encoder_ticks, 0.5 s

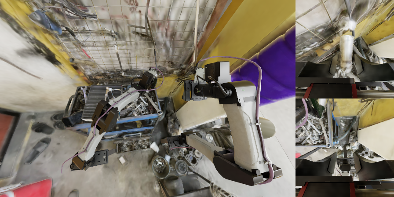R joints 0 69 88 -78 1 2, 231 -311 283, 51 -2 -86, -4 -100 0, 59. L joints -46 145 120 -9 -9 -5, 480 -153 70, 69 -48 -54, -58 -81 -1, 61. Camera 50 -6 731, 40 -15 -90, -17 -98 8
2051,2831,3044,1159,2063,2074,59,1524,3696,3415,1950,1943,1992,61

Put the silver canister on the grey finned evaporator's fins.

2044,2834,3050,1157,2051,2075,60,1529,3742,3465,1951,1957,1993,61
